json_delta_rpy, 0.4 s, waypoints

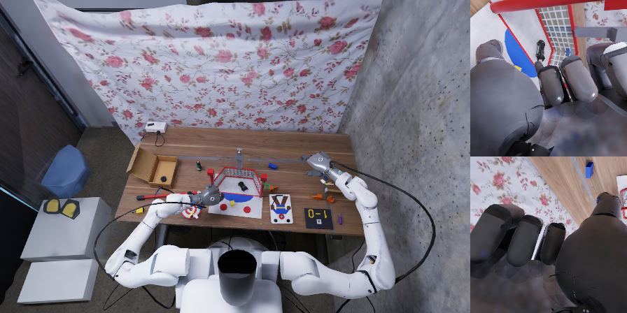R 519 -346 322, 40 13 -91, -86 -28 -42, 65, tips -47 -125 238, -48 -203 238, -13 -139 139, 5 -144 129, 24 -149 124. L 436 132 138, 67 5 -74, 31 -93 21, 55, tips -61 136 227, -63 203 227, -25 148 130, -6 152 122, 13 163 111. Camera -184 -19 1426, 56 3 -82, 3 -100 -1

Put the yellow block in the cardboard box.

{"right": {"position": {"x": 0.1, "y": 0.0, "z": 0.1}, "rotation": {"roll": 0.1, "pitch": 0.0, "yaw": 0.0}, "grip": 0.68, "thumb": {"thumb_x": -0.3, "thumb_y": 0.8, "thumb_z": 0.0}}, "left": {"position": {"x": -9.6, "y": -86.1, "z": -57.1}, "rotation": {"roll": 4.0, "pitch": -2.3, "yaw": -5.0}, "grip": 0.53, "thumb": {"thumb_x": 1.0, "thumb_y": 2.1, "thumb_z": -0.2}, "index": {"index_x": 1.1, "index_y": -2.5, "index_z": 0.0}}}
